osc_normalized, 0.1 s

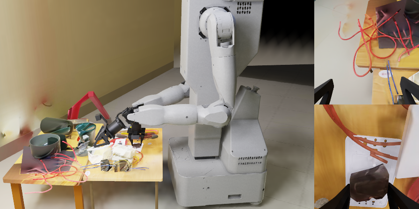R 398 -13 4, 0 -1 -100, 99 -13 0, 48. L 603 286 175, 79 7 -60, -2 -99 -15, 89. Base. Camera 459 1784 908, -9 -93 -34, -99 10 0

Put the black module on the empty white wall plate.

[0.000, 0.000, 0.000, 0.000, 0.000, 0.000, 0.79, 0.000, 0.000, 0.000, 0.000, 0.000, 0.000, -0.98, 0.000, 0.000, 0.000]
